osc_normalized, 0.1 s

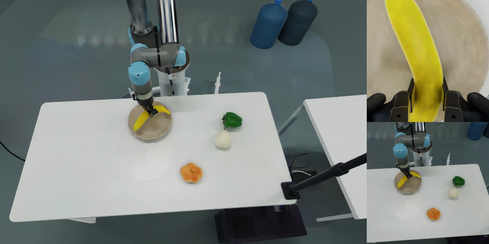R 438 16 51, 0 0 -100, -58 -81 0, 35. Camera 934 291 957, -47 -10 -88, -23 97 2

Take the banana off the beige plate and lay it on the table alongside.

[0.005, 0.139, 0.064, 0.000, 0.000, 0.000, 1.00]
